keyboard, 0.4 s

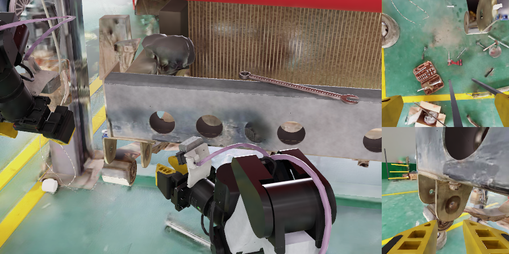R -46 549 830, -68 -15 72, 73 -10 67, 26. L -277 457 791, 13 89 43, 96 -1 -27, 94. Camera 2178, 0 49 87, 100 0 0

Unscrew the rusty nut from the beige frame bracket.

R> a10 r16 w19 i7 q3 j2 x1
